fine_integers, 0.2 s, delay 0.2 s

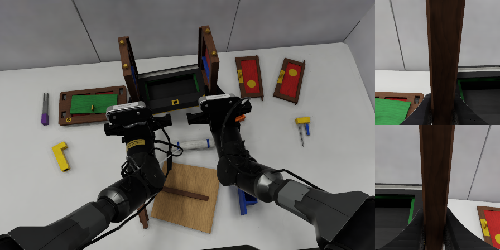R 477 -85 165, 96 10 -25, 11 -99 4, 16. L 461 95 165, 94 9 -32, 8 -100 -2, 16. Camera 156 6 760, 37 -4 -93, -9 -100 1
47722,-8462,16452,-24468,-1657,-19014,1572,46149,9455,16534,-25025,-898,-17892,1614

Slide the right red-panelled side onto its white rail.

47845,-8648,16460,-24486,-1537,-19072,4926,46046,9234,16529,-25046,-873,-17908,0
